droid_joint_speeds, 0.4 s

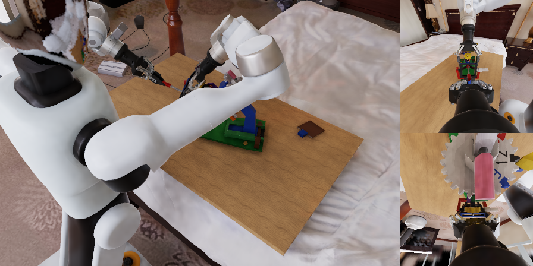R joints 47 73 -87 71 -118 3 69, 467 90 284, -30 51 -81, -86 -52 0, 88. L joints -17 0 52 -123 -69 29 28, 423 162 298, 42 -67 -61, -85 -53 -1, 14. Camera -198 -616 1003, 52 49 -70, 69 -72 0

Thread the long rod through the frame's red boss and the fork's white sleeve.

[0.00, 0.00, 0.00, 0.00, 0.00, 0.00, 0.00, 0.54, 0.01, -0.09, 0.01, 0.01, -0.02, 0.01, -0.09, 1.00]
